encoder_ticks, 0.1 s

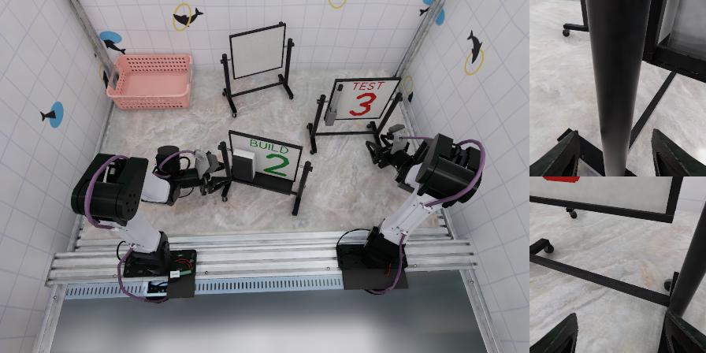R joints -31 101 26 47 -55 -23, 364 -376 78, 87 41 -27, 42 -91 -1, 59. L joints -10 93 17 43 60 27, 257 117 77, 28 -92 -27, -95 -30 2, 48. Camera -200 29 881, 48 -3 -88, -4 -100 2
1690,3202,2349,2581,1426,1790,59,1936,3104,2238,2542,2731,2360,48

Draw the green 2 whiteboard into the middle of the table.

1690,3202,2349,2581,1426,1789,58,1936,3104,2238,2542,2731,2360,47
